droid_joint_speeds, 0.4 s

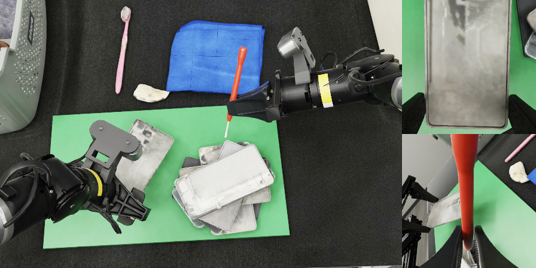R joints 12 115 -65 -95 -67 91, 355 -60 124, 3 95 -32, 67 -26 -69, 11. L joints -36 87 -41 9 30 -15, 238 145 75, 26 -15 -95, -53 -85 -1, 76. Camera -4 -6 854, 39 1 -92, -6 -100 -3

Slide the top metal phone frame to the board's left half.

[-0.01, 0.00, 0.00, 0.00, 0.00, 0.00, 1.00, 0.58, -0.02, 0.16, -0.64, -0.09, 1.35, 0.42]
